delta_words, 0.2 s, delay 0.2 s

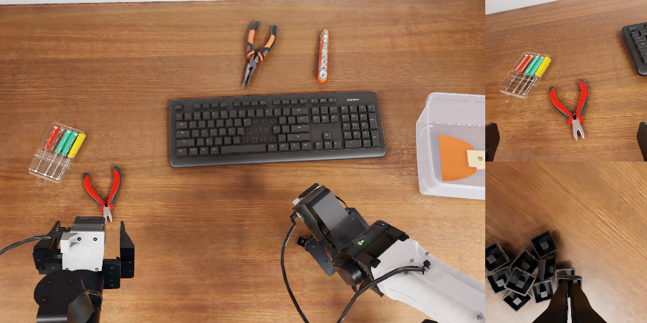R 170 856 196, 6 93 38, 77 -28 57, 4. L -234 763 179, -12 43 90, 98 18 4, 94. Camera 897, 1 93 36, 100 -1 0

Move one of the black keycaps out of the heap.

R left 1 up 16 away 22 tipnear 7 cw 15 tipleft 7 close 3 L right 0 tipaway 0 open 1
